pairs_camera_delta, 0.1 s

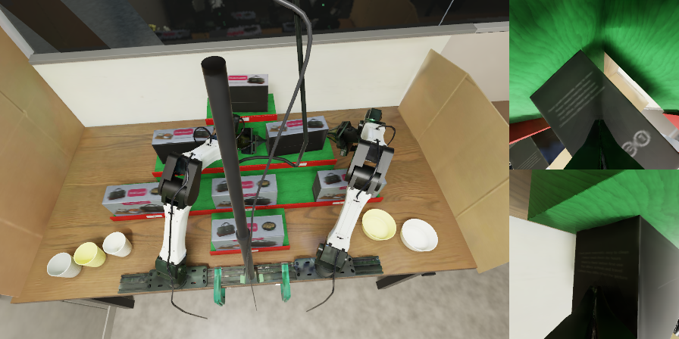R 300 -146 1087, -70 -14 70, -55 72 -42, 0. L 38 -118 1068, 79 -7 60, 0 -99 -13, 0. Camera 972, -3 -54 -84

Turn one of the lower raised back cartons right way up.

R: position x=-20 y=-10 z=-20 rotation rx=+2.3 ry=-4.6 rz=-0.6 | L: position x=+16 y=-4 z=-26 rotation rx=+2.0 ry=+3.8 rz=+1.8
